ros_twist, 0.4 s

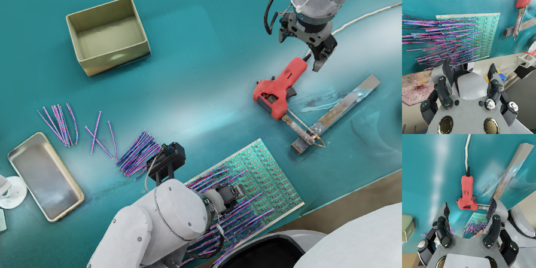R 436 -207 109, -7 -7 -100, -90 -43 9, 90. L 235 78 116, 3 -42 -91, 8 -90 42, 79. Camera 175 149 850, 25 -12 -96, -44 -90 0

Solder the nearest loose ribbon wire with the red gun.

right_twist: {linear: {x: -0.002, y: 0.000, z: -0.007}, angular: {x: 0.00, y: 0.01, z: 0.00}}
right_gripper: {position: 0.090}
left_twist: {linear: {x: 0.000, y: 0.000, z: 0.000}, angular: {x: 0.00, y: 0.00, z: 0.00}}
left_gripper: {position: 0.080}
